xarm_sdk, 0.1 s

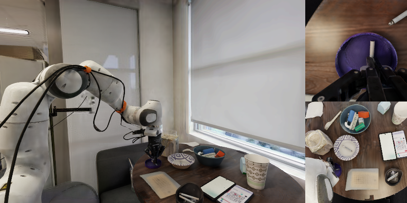R 528 170 16, -1 0 -100, 100 4 -1, 6. Camera 163 -556 411, 44 90 -7, 90 -44 -2
arm.set_servo_cartesian([528.4, 170.3, 15.9, -179.6, -0.2, 92.5])
arm.set_gripper_position(53)

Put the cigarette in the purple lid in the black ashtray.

arm.set_servo_cartesian([529.6, 170.2, 33.5, -179.6, -0.2, 92.4])
arm.set_gripper_position(0)
